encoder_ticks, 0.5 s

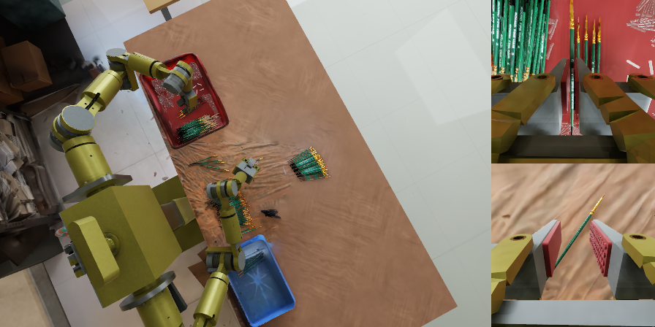R joints -58 114 -160 72 4 -85 -134, 509 52 47, 39 21 -90, 47 -88 0, 28. L joints -126 -48 139 -114 -66 109 116, 350 432 84, -21 -2 -98, -12 99 1, 4. Camera 426 -26 1287, 4 7 -100, 89 -46 0
1389,3341,231,2863,2093,1079,521,28,612,1496,3624,754,1294,3292,3372,4

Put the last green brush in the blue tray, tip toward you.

1376,3347,235,2848,2079,1089,518,31,607,1505,3649,765,1296,3269,3378,0
